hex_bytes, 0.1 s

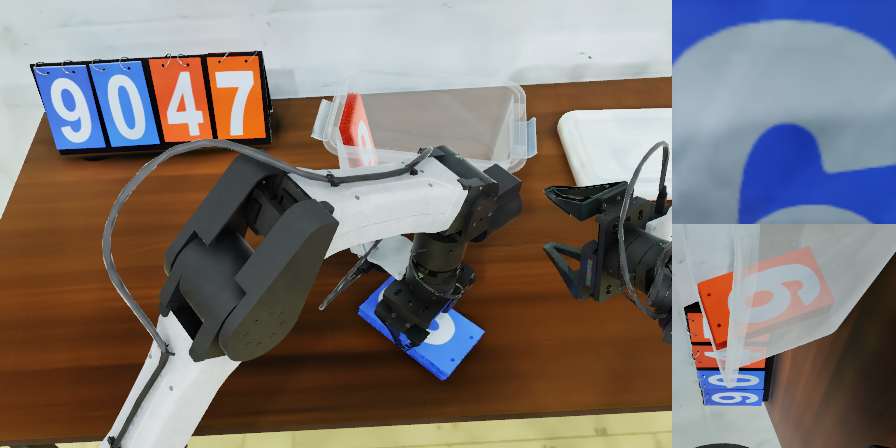R 237 533 427, -50 36 78, 12 93 -35, 73. L 88 675 379, -6 100 -5, 65 8 76, 76. Camera 700, -2 78 63, 100 3 0

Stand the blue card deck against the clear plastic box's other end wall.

77D82B86F8537AF7C142B8767D27AF7F97ED7C95B9
